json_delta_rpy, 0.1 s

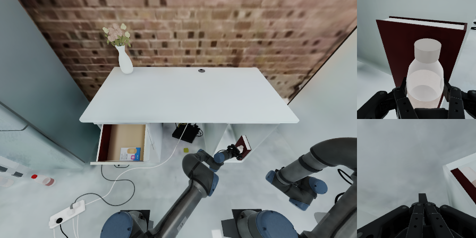R 330 -692 -478, 52 -3 -85, 34 92 17, 0. L 544 -492 -552, 41 -81 -42, -89 -45 0, 59. Camera 3 74 529, 65 -1 -76, -1 -100 0

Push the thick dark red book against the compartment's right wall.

{"left": {"position": {"x": -0.3, "y": 0.0, "z": 0.5}, "grip": 0.23}}
